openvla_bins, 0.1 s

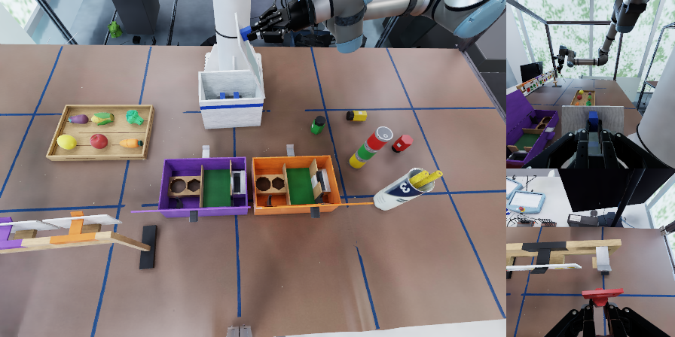R -787 85 522, -3 68 74, -99 6 -9, 20. L -5 -391 678, -94 22 27, -9 -90 43, 19. Camera 793, 5 -43 -90

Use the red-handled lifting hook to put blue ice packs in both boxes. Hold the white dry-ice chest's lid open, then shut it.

128 128 128 128 128 128 2 129 128 128 128 127 129 0
